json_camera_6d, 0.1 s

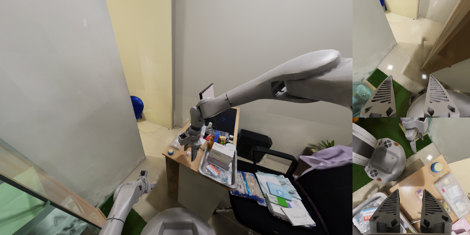R 88 254 677, -8 83 55, -44 -52 73, 82. L -220 524 772, -2 50 87, 100 2 1, 119. Base. Camera 643, 1 -84 -54
{"right": {"position": [0.088, 0.254, 0.677], "rotation": [-0.895, 0.181, -0.407, -0.438, -0.523, 0.731], "gripper": 0.082}, "left": {"position": [-0.220, 0.524, 0.772], "rotation": [0.011, -0.868, 0.496, 1.000, 0.020, 0.013], "gripper": 0.119}, "base": [0.000, 0.000, 0.000]}

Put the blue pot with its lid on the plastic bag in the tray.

{"right": {"position": [0.079, 0.252, 0.682], "rotation": [-0.901, 0.157, -0.405, -0.423, -0.528, 0.736], "gripper": 0.083}, "left": {"position": [-0.220, 0.524, 0.772], "rotation": [0.011, -0.868, 0.496, 1.000, 0.020, 0.013], "gripper": 0.119}, "base": [0.000, 0.000, 0.000]}
